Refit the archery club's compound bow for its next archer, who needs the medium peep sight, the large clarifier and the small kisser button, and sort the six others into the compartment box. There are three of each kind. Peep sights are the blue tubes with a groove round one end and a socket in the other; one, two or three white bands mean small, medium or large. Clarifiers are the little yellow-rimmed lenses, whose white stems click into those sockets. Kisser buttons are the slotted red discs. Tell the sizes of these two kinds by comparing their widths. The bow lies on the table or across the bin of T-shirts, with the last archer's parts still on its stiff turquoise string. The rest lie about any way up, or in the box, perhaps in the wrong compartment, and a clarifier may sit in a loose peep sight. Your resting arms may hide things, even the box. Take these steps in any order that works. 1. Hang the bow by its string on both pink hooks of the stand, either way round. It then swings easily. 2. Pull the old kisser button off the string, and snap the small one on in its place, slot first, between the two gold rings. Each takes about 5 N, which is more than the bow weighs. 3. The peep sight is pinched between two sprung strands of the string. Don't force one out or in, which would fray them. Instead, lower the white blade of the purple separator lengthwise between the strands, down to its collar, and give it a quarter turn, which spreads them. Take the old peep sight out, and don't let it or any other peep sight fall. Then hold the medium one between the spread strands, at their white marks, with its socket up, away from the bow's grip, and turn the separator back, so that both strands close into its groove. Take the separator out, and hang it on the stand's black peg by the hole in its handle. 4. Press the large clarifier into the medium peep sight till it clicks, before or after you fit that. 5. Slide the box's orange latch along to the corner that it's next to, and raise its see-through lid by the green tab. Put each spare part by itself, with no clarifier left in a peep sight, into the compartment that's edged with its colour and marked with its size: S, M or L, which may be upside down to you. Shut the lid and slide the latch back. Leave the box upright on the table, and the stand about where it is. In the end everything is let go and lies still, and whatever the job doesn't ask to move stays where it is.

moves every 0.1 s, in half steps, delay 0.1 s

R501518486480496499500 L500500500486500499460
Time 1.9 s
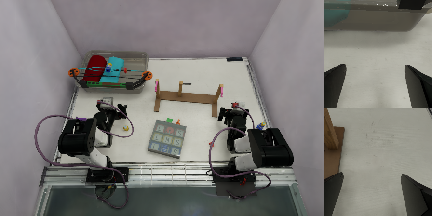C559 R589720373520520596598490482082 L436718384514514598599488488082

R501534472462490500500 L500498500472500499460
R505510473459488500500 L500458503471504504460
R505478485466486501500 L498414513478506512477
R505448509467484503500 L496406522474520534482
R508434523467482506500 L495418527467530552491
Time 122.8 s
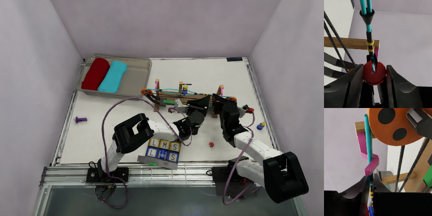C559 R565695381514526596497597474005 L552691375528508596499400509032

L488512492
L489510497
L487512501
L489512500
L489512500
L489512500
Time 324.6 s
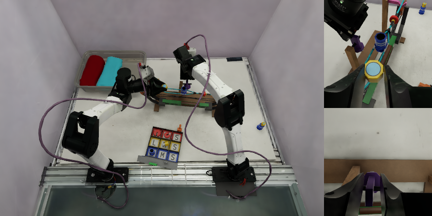C559 R532698414516576563599489487023 L502677382597505525525499403025

R499472482
R497462481
R494452479497500500500
R493446474
R490436480501498501500
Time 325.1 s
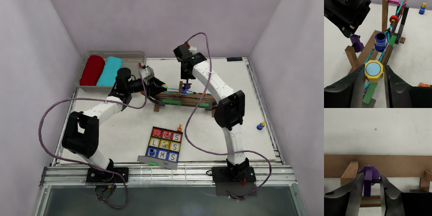C559 R533691412516576562599489488023 L502677382597505525525499403025

R486442485504494502500
R492456494510492502500
R494454503515490505500
R496450504522486507500
R497438506527484508500
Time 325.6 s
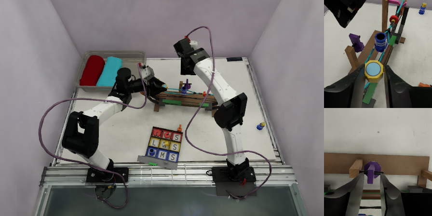C559 R531684411513574566599491490023 L502677382597505525525499403025

R497432506531482510500
R497432508532482511500
R497444506531482510500
R498448504529482508500
R500452500531484507500
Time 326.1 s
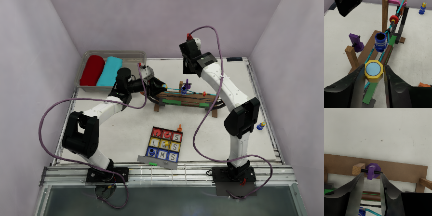C559 R532676409504564577600496498023 L502677382597505525525499403025

R501450499531484507500
R502452493529482508500
R498448491531480510500
R498452489531478510500
R498456483531478510500
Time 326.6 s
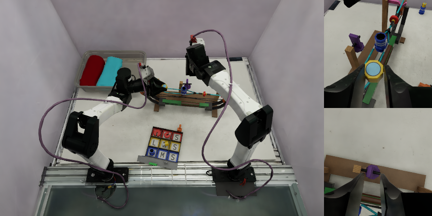C559 R533671405495554584600499507023 L502677382597505525525499403025

R495458480531478510500
R494460476529478508500
R490462471528476510500
R489466467528474510500
R486470458528470510500
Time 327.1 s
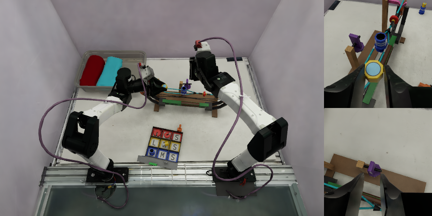C559 R534667398483543589598502518023 L502677382597505525525499403025

R485472454528468510500
R481474450528466510500
R477474448529466508500
R475480447529466508500
R475484447529466508500
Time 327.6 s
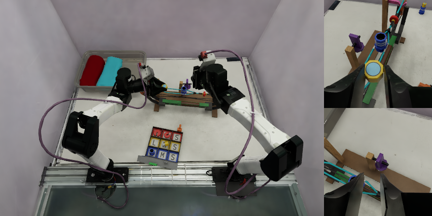C559 R534666387468531589594503533023 L502677382597505525525499403025

R475490449531466510500 L510502502499502501490
R472494452531466510500 L521502502497502506490
R467502455531466510500 L537500504494506508490
R462506459531466510500 L552498506492508512490
R458512460531468510500 L565492514494512514490
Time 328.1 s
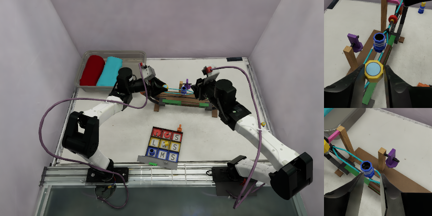C559 R533669377453518586588502548023 L505675382597507523523499403025

R452516460532466511500 L566500516491512517490
R449522460531468513500 L566508516491510517490
R448524461531468513500 L565510514491510517490
R451526461526470514500 L560512513492508512490
R455526460525470515500 L556510514494506508490
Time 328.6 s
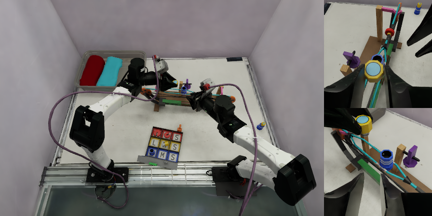C559 R526679370439508579579501561023 L517672384598513516516501401025

R463524463521474514500 L545516510494502505490
R469526466517478509500 L541516509494502505490
R474522469511482506500 L536516507496500504490
R480520475508484503500 L535512509
R484514482506488503500 L531512507
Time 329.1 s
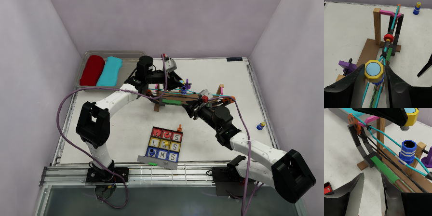C559 R523685364431501573573500569023 L523674385598515515516500401025

R486510488504490502500 L529512508
R489506491504492502500 L524506508
R489506491503494500500 L518502508
R492508491503494500500 L515498508
R492510491 L514496506
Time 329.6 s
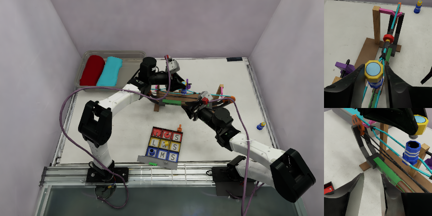C559 R522685364430499571571500570023 L525676385597516516516499401025

R493510493 L514496506
R493506495 L514496506
R496500498 L513498505
L507504502
L503506500
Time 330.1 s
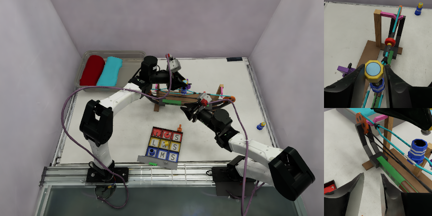C559 R521686363428498570570500572023 L527675386598515515516500401025

hold
hold
hold
hold
hold
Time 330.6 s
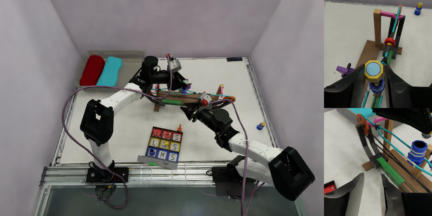C559 R521686363428498570570499572023 L527675386598516515516499401025

hold
L496504496
L496508493
L496514493
L495520491
L495520491
L495520491
L496516493
L496512493
L496510493
L497500497
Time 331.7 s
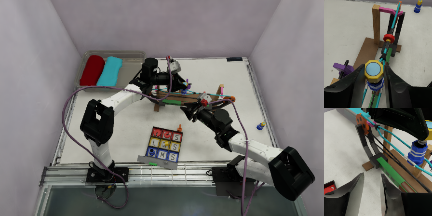C559 R521686363428498570570499572023 L526679385597517515516497401025

L499492499
L499488499
L499490499
L497492497
L497492497
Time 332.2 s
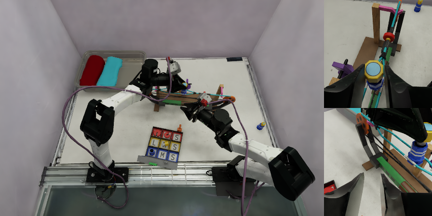C559 R521687363428499570570499572023 L526679385598516515516498401025

L497492497
L499494499
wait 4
L501508501
L501512501
L501518501
L501526501
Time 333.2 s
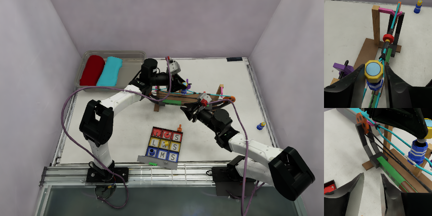C559 R521687363428499570570499572023 L526678385598516515516499401025

L503530503
L503530503
L504530504
L503534503
L503538503
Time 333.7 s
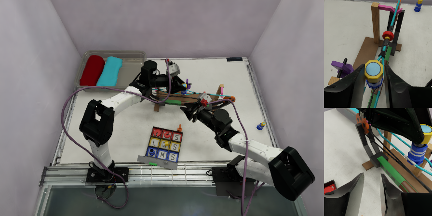C559 R521687363428499570570499572023 L526680385598515515516500401025

L503542503
L503538503494502503490
L503534503494502503490
L503534503493502504490
L503534503493502504490
